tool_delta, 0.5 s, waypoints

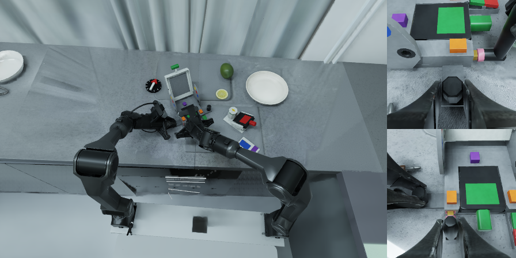R -13 806 449, -33 70 63, 89 0 46, 14. L -82 847 479, 68 65 34, 45 0 -89, 18. Camera 873, 1 88 47, 100 -1 0

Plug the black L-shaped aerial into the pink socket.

R508500509499501501486 L501505501497500502482
